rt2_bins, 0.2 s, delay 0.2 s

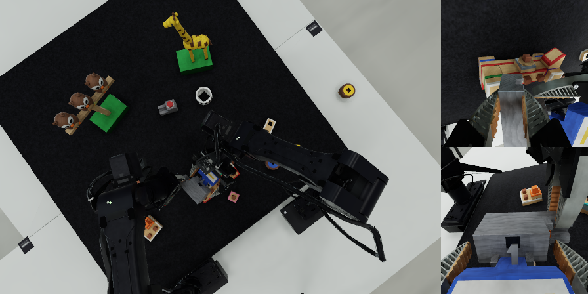R 266 29 150, -30 87 -39, 94 20 -28, 84. L 306 86 150, -16 -43 -89, 27 -88 38, 22. Camera 294 -49 833, 5 -3 -100, -57 -82 0

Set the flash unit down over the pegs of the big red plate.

0 127 128 127 127 127 128 29 128 128 128 128 128 128 255
